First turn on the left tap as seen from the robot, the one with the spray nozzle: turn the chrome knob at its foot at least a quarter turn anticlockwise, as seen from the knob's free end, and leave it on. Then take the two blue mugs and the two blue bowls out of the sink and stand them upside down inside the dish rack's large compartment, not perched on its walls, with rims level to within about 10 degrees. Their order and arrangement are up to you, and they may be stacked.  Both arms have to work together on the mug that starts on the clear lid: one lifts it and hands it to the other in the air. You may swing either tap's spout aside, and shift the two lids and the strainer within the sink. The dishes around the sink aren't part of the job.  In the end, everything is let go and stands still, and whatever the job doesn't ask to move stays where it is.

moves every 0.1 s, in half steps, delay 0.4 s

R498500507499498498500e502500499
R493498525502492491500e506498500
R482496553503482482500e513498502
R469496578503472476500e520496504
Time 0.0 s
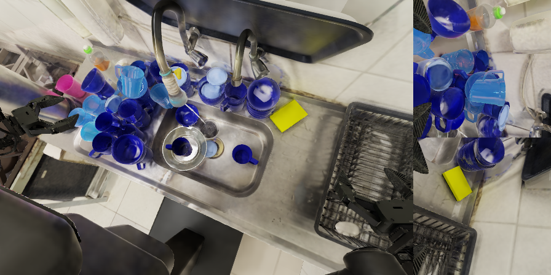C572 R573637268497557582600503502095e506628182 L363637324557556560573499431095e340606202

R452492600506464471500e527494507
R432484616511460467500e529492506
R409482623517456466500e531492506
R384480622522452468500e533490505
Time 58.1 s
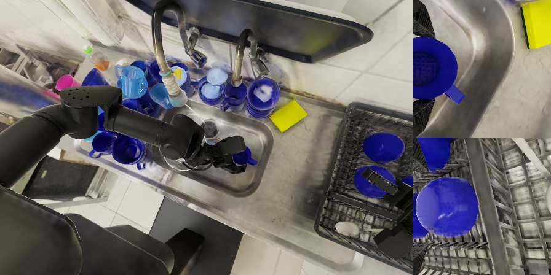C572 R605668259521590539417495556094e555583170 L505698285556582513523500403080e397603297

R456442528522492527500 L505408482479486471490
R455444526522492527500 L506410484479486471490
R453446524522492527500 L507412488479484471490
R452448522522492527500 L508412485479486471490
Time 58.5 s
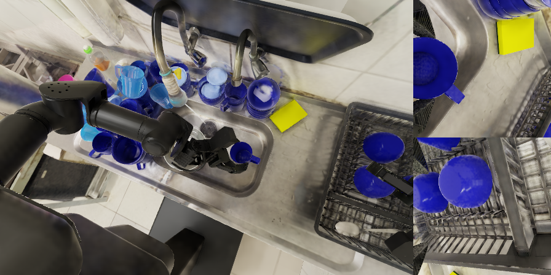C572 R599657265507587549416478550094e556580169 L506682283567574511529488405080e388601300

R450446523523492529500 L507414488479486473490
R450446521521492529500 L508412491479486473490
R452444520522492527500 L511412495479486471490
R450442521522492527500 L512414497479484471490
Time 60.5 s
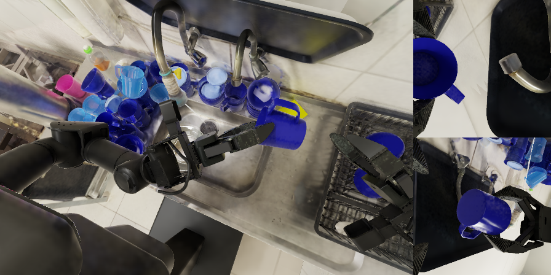C572 R542596283436488576483406471094e550592168 L520598285594495533508408462080e378619281

L501496502
L501496502
L501496502
L501496502
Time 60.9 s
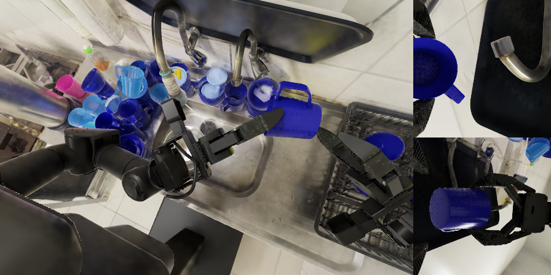C572 R535589283436472571497408461094e546598169 L523588287591487540499405470080e386623276

L501496502
hold
hold
hold
R493490506 L508492500
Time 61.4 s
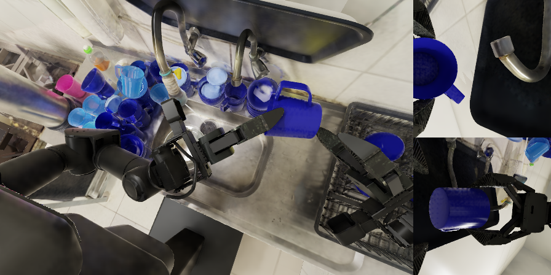C572 R535589283435472571497408461094e546597169 L523588287591487540499405470080e387623276

R486480510 L516484497
R481478508 L520482496
R480484504 L520484496
R486488502 L516488497
R490490501 L513488496
R496494501502500499465 L508494498
R500496500502500499465 L504498499
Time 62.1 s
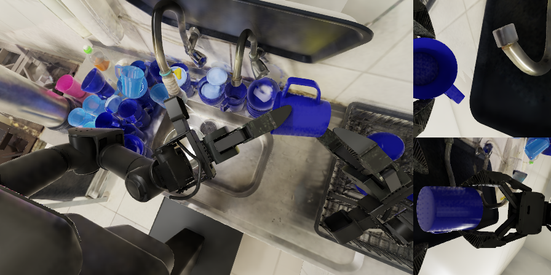C572 R532586284435472571497408461094e547597169 L525586287591487540499404471080e389623276

R501498502501500502469
R500500500501500502483
R500500500500500500490
R502500499500500500490
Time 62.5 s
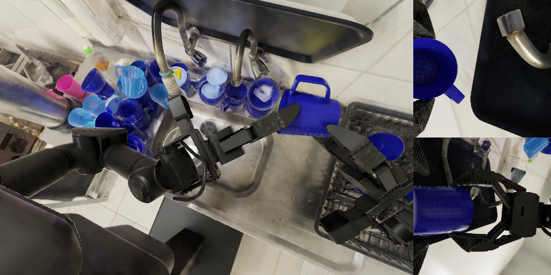C572 R529584285435472571497408461083e546597168 L528584287591487540499404471080e393622276

R502500499500500500490
L501498498502502499515
L499498498502502499515
L498500501500500500513
L499504502498500501507
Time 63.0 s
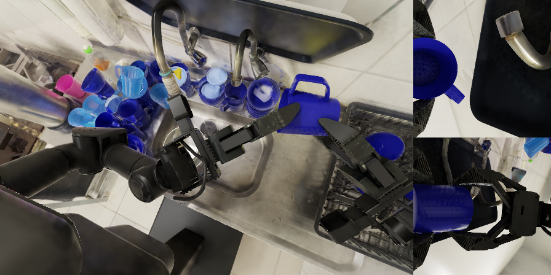C572 R530584285435472570497408461070e546597169 L528584287591487540500404471080e393622276

hold
hold
hold
hold
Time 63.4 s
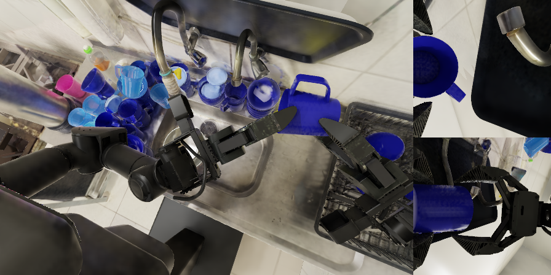C572 R530584285435472570497408461070e546597169 L528583287591486539499405470094e393622276

R506494500 L492494502
R514490498 L486488502
R520484496 L480486504
R522480496 L478482504e489488520
R524478497 L476480505e488486522
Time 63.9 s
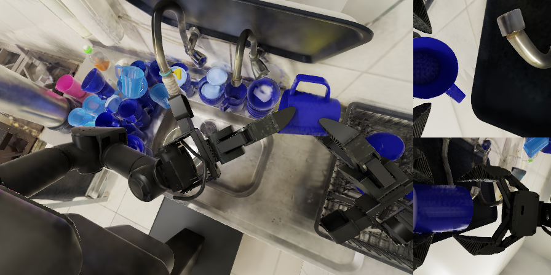C572 R530584285435472570497408461070e546597169 L528584287591487539499405470095e393622276

R524478497 L478478502
R516484497 L487488500
R506492498 L496496501
hold
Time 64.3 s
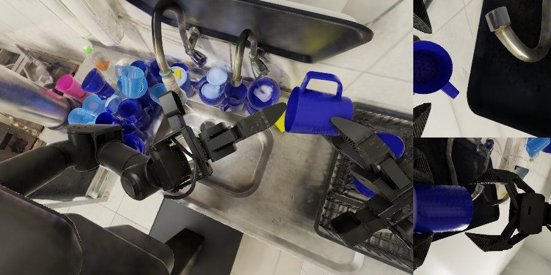C572 R534581284435472571497408461070e548595169 L524581288591487540499404471095e390621279

hold
hold
R509514508497504497490e501500502
R531564535484512482490e506494507
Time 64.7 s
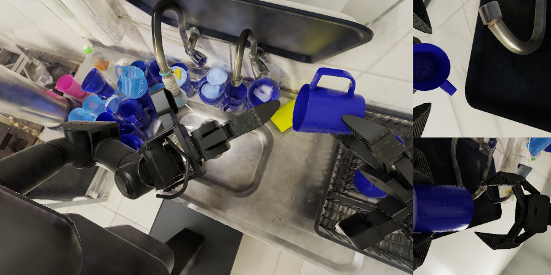C572 R536580284435473571497408461070e550593170 L522579287591487539499404470095e388620280

R570628561468526462490e515484514
R618676567453536445490e522476517
R672704552445544433490e525468520
R725704519441550426490e527462521
R764680474439552420490e525460520
R785634433441552419490e524460518
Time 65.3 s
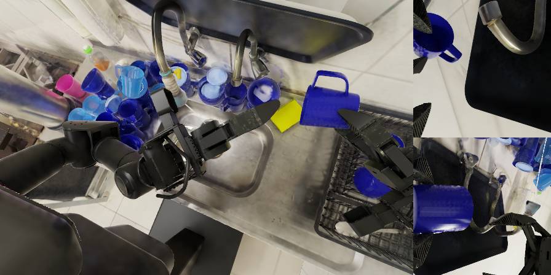C572 R547599292442498581474406479070e552591172 L522579288591487539499405470095e388620280

R777578406447550426490e519460515
R743532397455542434490e516464512
R687500407468530447490e511472509
R612490440480518468490e507482504
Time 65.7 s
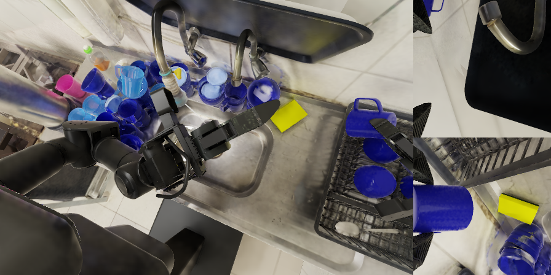C572 R595639292490556582430437534070e557584175 L522579288591487539499405470095e388620280

R543494475492508488490e503492503
R509498495
hold
hold
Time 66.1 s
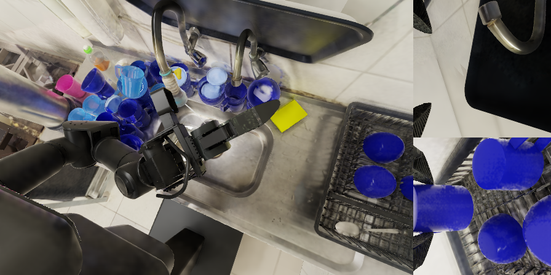C572 R640646273537571560427483566070e560578178 L522579288591487539499405470095e388620280

hold
hold
hold
hold
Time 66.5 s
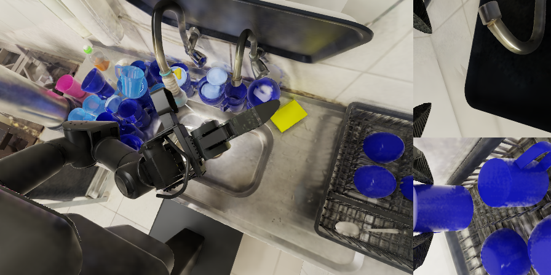C572 R643645271541571558428487568070e560577178 L522579288591487539499405470095e388620280

R503510503498502501490
R504520505494504502490
R502528506494506502490
R503524510494506502490
R500526508494504502490
R501524510496504501490
R500526506494506502490
R500530506494506502490
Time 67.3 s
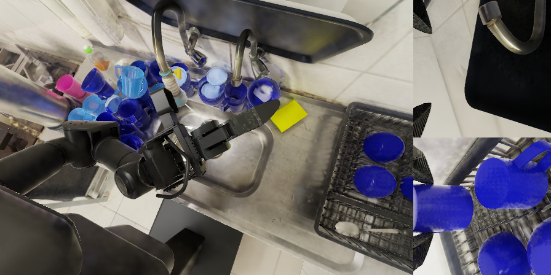C572 R644649271543573553430490570070e560579181 L522579288591487539499405470095e388620280

R498528509494504502490
R498528507494504502490
R498528507494506502490
R497528503494506502490
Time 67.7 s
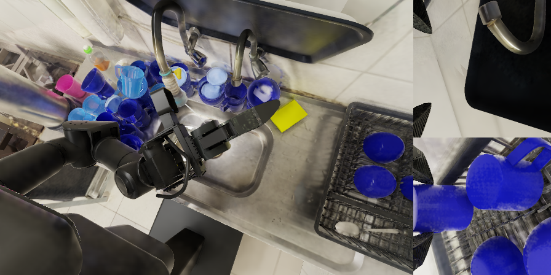C572 R645654272545575548433493573070e560582186 L522579288591487539499405470095e388620280

R493530504495504504490
R495530504494504502490
R495530504
R495530504
